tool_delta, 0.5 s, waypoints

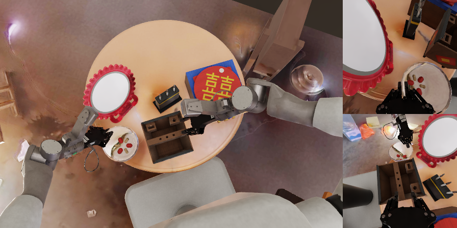R 45 1000 203, -66 73 -15, -12 9 99, 33. L -224 1109 200, 56 73 38, 71 -19 -67, 7. Camera 1176, 0 97 24, 100 0 0

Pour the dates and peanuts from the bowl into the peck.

R505522440488492535502 L500500500501500500493
